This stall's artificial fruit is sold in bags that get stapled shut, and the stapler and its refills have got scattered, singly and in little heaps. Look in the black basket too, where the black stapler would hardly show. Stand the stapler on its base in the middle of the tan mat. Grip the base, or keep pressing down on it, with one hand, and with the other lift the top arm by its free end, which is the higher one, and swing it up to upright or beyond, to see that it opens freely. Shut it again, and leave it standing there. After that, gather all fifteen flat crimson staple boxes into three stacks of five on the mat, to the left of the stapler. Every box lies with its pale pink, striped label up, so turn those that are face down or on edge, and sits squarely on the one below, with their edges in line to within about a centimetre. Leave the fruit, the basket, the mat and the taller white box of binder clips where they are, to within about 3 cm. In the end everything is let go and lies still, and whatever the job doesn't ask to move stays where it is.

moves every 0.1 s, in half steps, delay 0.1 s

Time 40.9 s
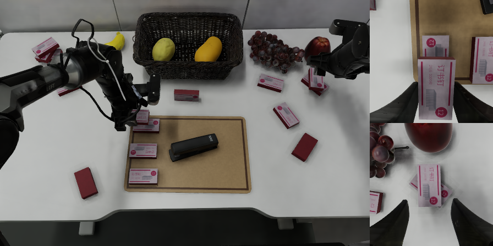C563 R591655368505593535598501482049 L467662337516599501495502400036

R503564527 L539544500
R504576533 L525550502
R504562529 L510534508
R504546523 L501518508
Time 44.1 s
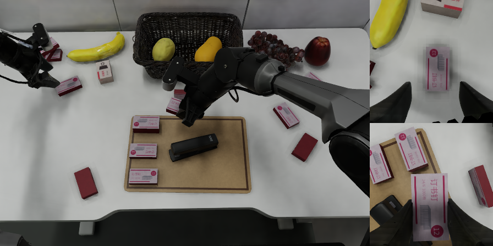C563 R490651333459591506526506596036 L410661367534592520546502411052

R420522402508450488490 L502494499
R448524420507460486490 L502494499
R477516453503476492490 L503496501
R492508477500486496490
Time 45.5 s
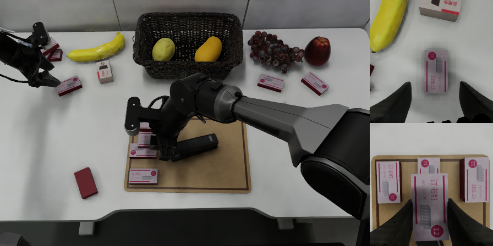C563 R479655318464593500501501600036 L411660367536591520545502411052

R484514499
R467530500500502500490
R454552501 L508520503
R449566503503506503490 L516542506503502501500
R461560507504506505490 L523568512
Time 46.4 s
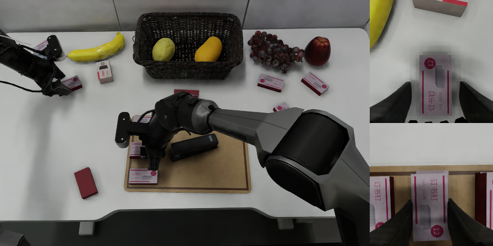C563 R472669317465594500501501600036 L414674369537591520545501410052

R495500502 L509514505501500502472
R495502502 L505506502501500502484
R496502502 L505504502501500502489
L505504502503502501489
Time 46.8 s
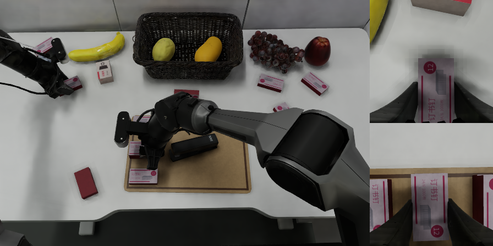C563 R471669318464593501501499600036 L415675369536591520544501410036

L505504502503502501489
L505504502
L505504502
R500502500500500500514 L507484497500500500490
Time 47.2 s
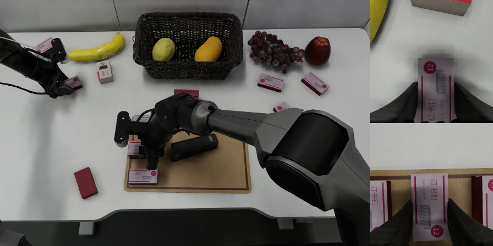C563 R471669318464593501502499600037 L415675369536591520544502410036

R500500500500500500513 L510464493
R502482499497500499509 L541462455492508501490
R506466499 L566460422488516503490
R540440502483516501500 L592464392486526504490
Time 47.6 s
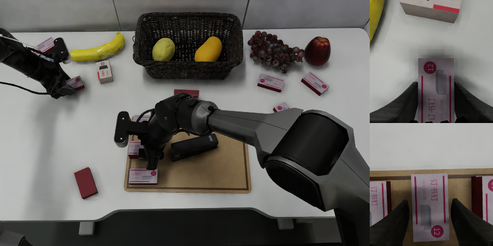C563 R471668318463593501502500600048 L421672364536592516541500409036

R572414504472532506500 L603470383491530504490
R619420516464552508505 L608464385500532504490
R649438524462562508505 L608456389508532503490
R667470538477560502500 L609450391515530500490
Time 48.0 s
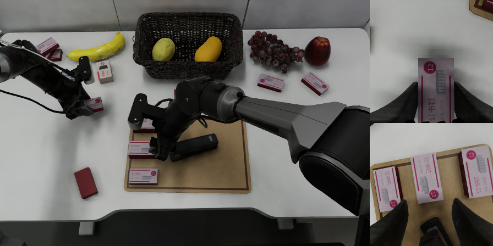C563 R486656320459591497525515596053 L439668343537593506524496403036

R672488549489554496500 L608448389516530497490
R672502556502548490500 L600458382515528495490
R671508563510544489500 L594466374513526494490
R673508566516544486500 L575482369506522495490
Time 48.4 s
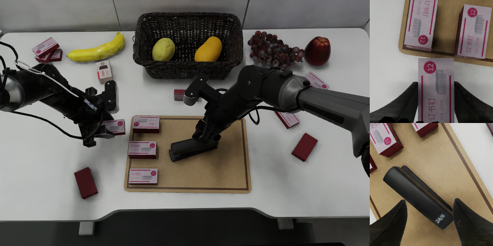C563 R514656328462592505553518583053 L457662323539592506507503400036

R676508563516544486500 L560494372502518495490
R679504555516548486500 L537502398498512496490
R680502548514550487500 L524504421497508497490
R671500534513550490500 L510498460
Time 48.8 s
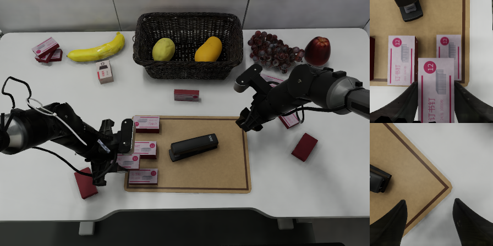C563 R542657338472594521574508566053 L465662304541591501497502400036

R667500523509548491500 L504494485
R633498512508538494500 L502492499
R604496506506530495500 L501492502
R559494504505516496500 L500492500
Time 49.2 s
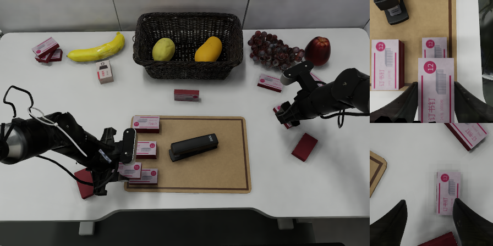C563 R565658341481593531589503546053 L465663302541591500496502400036

R529494502503506497500 L500492500
R514494502 L500494500
R512494501
R511494500
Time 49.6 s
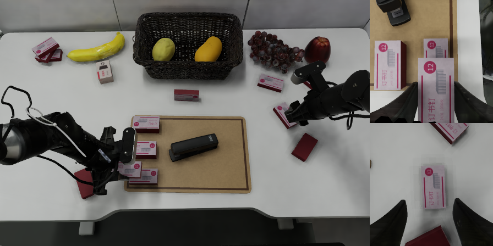C563 R568658341482593532590502544053 L465662302541591501496503400036

R509496500
R507496501
R504498500
hold
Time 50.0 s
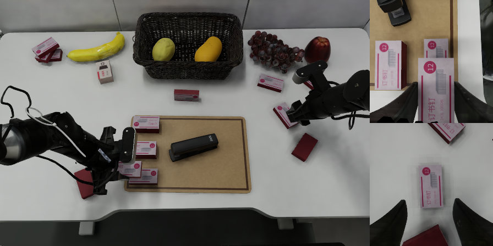C563 R569658341483593532590501544053 L466662302542591502497503400036

hold
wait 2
R494520507 L517506499
R489542514500496500500 L534512498498500501490
R485568524 L546530499
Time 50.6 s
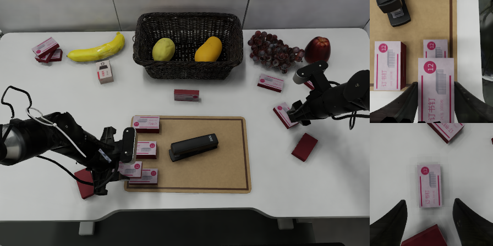C563 R569659342484593532590501544053 L467662301542591500496502400036

R481584531500494500500 L550548504498498501490
R481572526 L535550508
R484554523 L520544511
R489528518503500501472 L509528509
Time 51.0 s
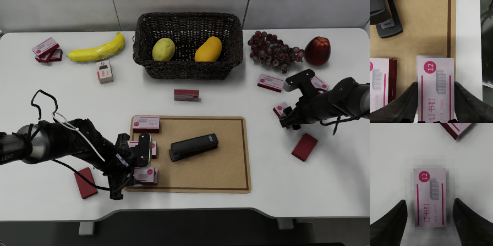C563 R567671344483594530589501546053 L473668301542591499499500400036

R493512514503500501472 L504518505
R493504510503500501485 L503512501
R494504507502500499490 L501510497
R494504507502500499490 L499510498
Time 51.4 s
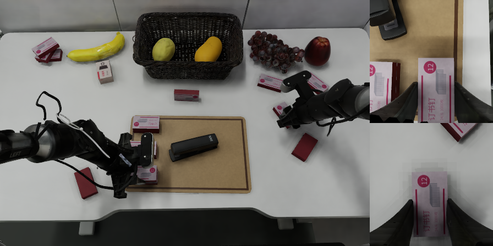C563 R567672345483593531589501546036 L474669302542591501499501400036

R494504507502500499490 L500510500
R496504506 L499508498
R497504503 L500504500
R493484503
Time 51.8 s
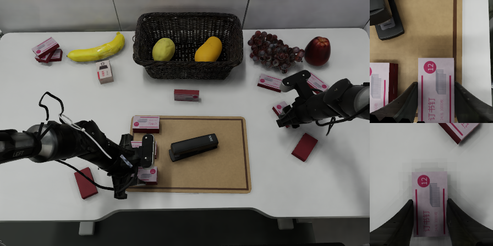C563 R566672346483593532589501546036 L474670302542591500498501400036

R489466500499498503490
R444452501497482503490 L499500498501500502514
R398442502497464503490 L500500500501500502513
R354452494495448502490 L496484502498500501509
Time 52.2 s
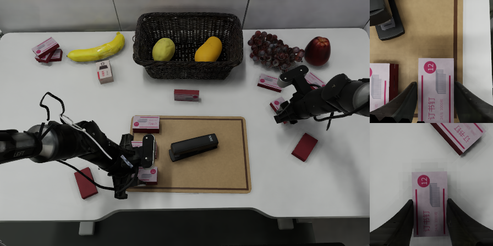C563 R559667348480593531585501552036 L474671302541591500498501400048

R338464486493440503490 L495466502498498501500
R333472477490438502490 L471450537495474502500
R335480470488436503490 L448442570491454504500
R336482463489434500490 L419450603486430508536
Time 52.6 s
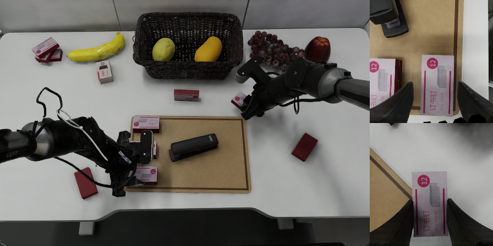C563 R530662347468593520564505577036 L470666306539592502508498400048

R339480461493432499490 L401462615483418512536
R341476460497434497490 L392472619482410515522
R343474459499434498490 L388482617479408516500
R355474461505440496490 L389484614481408515500
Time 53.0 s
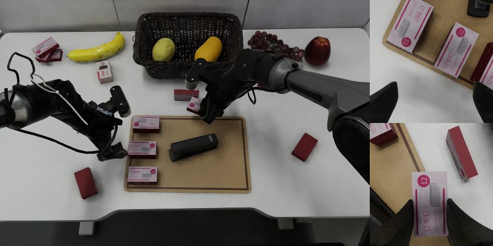C563 R502659342463593506532506595036 L454661325530595511553493415083

R365476465506444495490 L388486612483406516500
R399480471506458495490 L391486613489406518500
R428484478506468495490 L394486614491404519500
R467490484505482496490 L395484616498404521500
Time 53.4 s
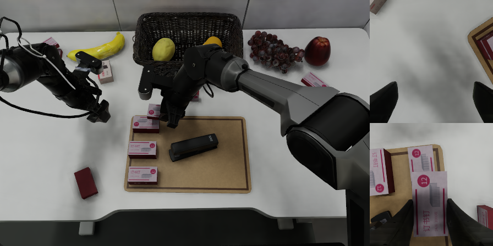C563 R480656336463593501506502600036 L438659344513598515588495454083

R491494491503490497490 L394482619503404521500
R505496496 L393482621511406519500
R509496500 L393482621517406519500
R511496500 L393480621527408516500
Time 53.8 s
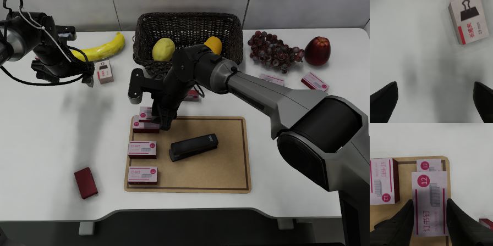C563 R479656335463593501504501600036 L422658365493598521600506504083

R509496500 L391476622534408517500
R508496499 L395474616540414515500
R506494499 L397472611543418511500
R504494500 L415474585537436509500
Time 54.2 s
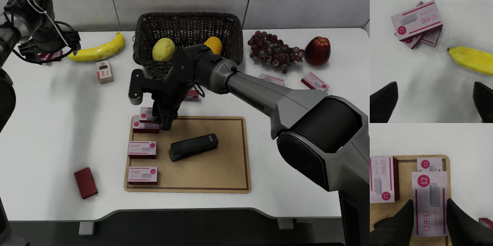C563 R479656335464593500502501600036 L408656385473591532586508551083

R502494499 L430476565531450506500
R501494502 L456480533520472504500
R501496502 L474482514510484502500
L482484504505492502500
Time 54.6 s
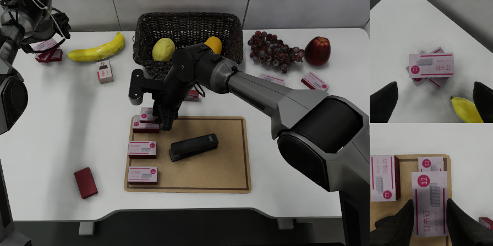C563 R479655335464593500502501600036 L401656393464586536574503567083

L486486504503496503500
L486486502
L486486502
L489488500
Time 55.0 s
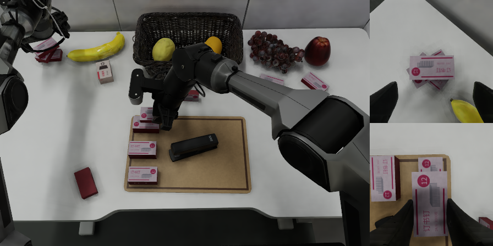C563 R479655335464593500502501600036 L400655393463586536574503568083

L491492500
L496494500
L498494501
L500496500
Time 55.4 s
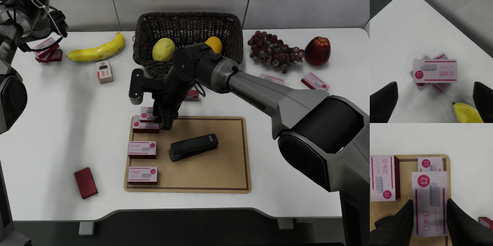C563 R479655335464593500502501600036 L399654393462585536573503568083

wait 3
R485508500 L495516509
R470514502500502500490 L488536517503502501500
R460530503 L480560524
R456546500499504503490 L474580529
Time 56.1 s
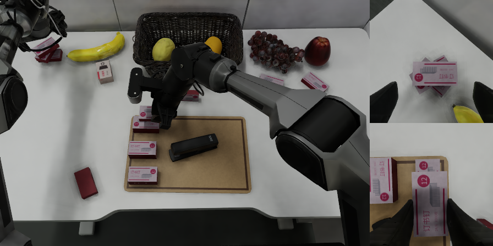C563 R477657336464593501503500600036 L398657394462585537573503568083

R466550498 L479574527
R474544501501502502490 L486556522
R481524502 L494530516502504499473
R483512501 L499514512502504499473
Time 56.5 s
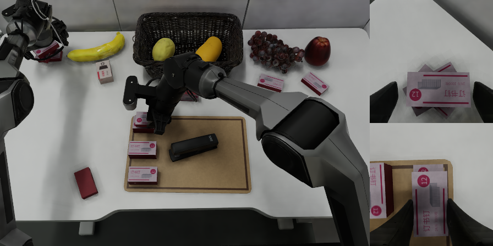C563 R475664336465594500503501600036 L394667397462585536572503569071

R485504500 L502506510502504499485
R485502500 L503506507502502499489
R485502500 L503506507502502499489
R485502500 L504506505502502499489
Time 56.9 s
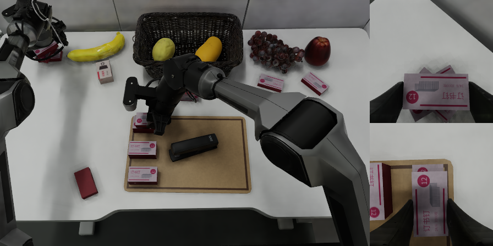C563 R475664336465594500503501600036 L394667398462585537573503569068

R487502499 L504506505
R491500500 L503506503
R494500501 L505486498
L508466494
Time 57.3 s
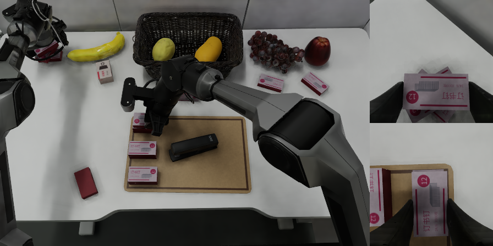C563 R473664336464593501503500600036 L394667398462584538573502568068

R500500500500500500514 L531436471495508502490
R502500499500500500513 L552406450491512504490
R504482500500500500509 L588404427491516509490
R512466501499502498500 L612418412490518511490
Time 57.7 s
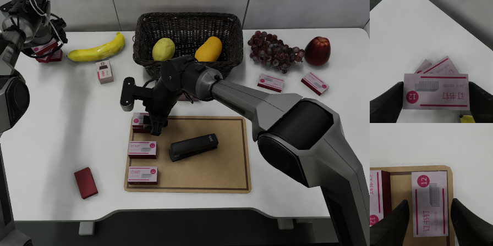C563 R473664336464593501503500600048 L400657392463586536577506564068

R559456515493508490500 L619446395487516515490
R607452528487514482500 L616462388487514515490
R657466541482520475505 L605470378490514518490
R688480551481524473505 L594472369491512519490
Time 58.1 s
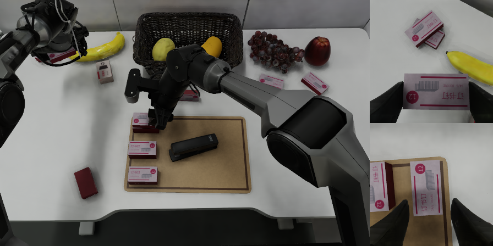C563 R483657340468595499510505599050 L420651374461586533582517554068

R697492547480528480500 L588474365497516521490
R697498538480530485500 L586478364500518520490
R694500535483532497500 L582484362506524517490
R689498533488532503500 L581490364508526514490
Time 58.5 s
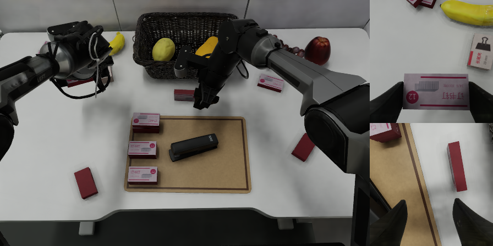C563 R514656350474597496529512595053 L436648351456582536586527543068

R686496532493534510500 L585502369513534505490
R681496530499536512500 L590512374514538498490
R681498530506538513500 L599524380513544485490
R680500533511540510500 L605530384509544476490
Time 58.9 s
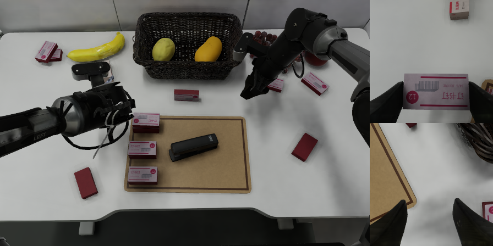C563 R544655356468595500549516586053 L451651330466580549594525525068

R681504536515540504500 L605532393504542470490
R681506536518538501500 L604534400500540465490
R676508534517534494500 L583526421498530470490
R669510533517530490500 L562518439496522476490
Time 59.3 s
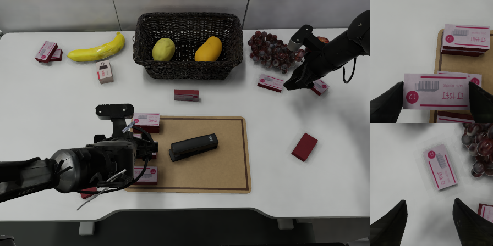C563 R574655364468593517568509573053 L468657313493584554600507502068

R632512526513522490500 L533506467498510486490
R604510521508516490500 L513500485499504494490
R560508510504506494500 L499496494
R529506502 L496496495
